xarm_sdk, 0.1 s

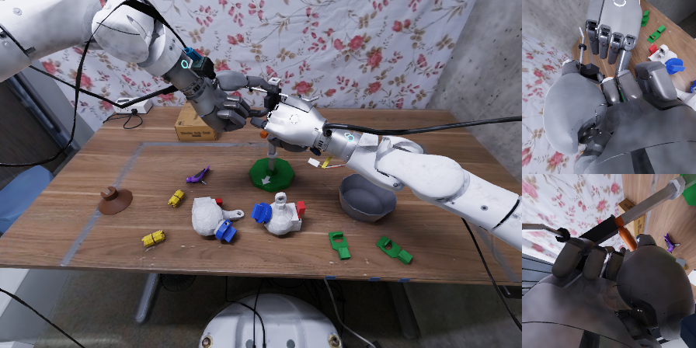R 571 20 203, 74 34 -58, -28 -62 -73, 31, tips -40 -140 236, -40 -180 235, -13 -138 139, 5 -143 129, 24 -148 124. L 585 17 279, 11 -99 -8, -6 7 -100, 41, tips -59 142 226, -58 193 226, -25 148 130, -6 152 122, 12 163 111. Camera 111 24 538, 69 1 -73, 0 -100 -1
right.set_servo_cartesian([570.8, 19.7, 202.8, -128.4, -21.4, -48.9])
right.set_gripper_position(282)
right.move_thumb(-40.5, -140.3, 235.7)
right.move_index(-39.6, -180.0, 235.4)
right.move_middle(-12.8, -138.3, 139.2)
right.move_ring(5.0, -143.4, 129.3)
right.move_little(24.2, -148.4, 123.5)
left.set_servo_cartesian([585.0, 16.6, 278.9, -94.5, -3.2, -173.6])
left.set_gripper_position(369)
left.move_thumb(-59.1, 142.2, 226.5)
left.move_index(-58.1, 192.6, 226.3)
left.move_middle(-24.9, 147.8, 130.0)
left.move_ring(-5.8, 152.2, 122.3)
left.move_little(12.5, 162.8, 111.0)

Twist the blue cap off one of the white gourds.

right.set_servo_cartesian([556.4, 12.2, 214.3, -128.4, -21.4, -49.0])
right.set_gripper_position(311)
right.move_thumb(-40.4, -140.4, 235.7)
right.move_index(-39.3, -179.2, 235.2)
left.set_servo_cartesian([582.2, 36.4, 282.0, -94.4, -3.3, -173.6])
left.set_gripper_position(393)
left.move_thumb(-59.1, 142.3, 226.5)
left.move_index(-58.1, 192.5, 226.3)
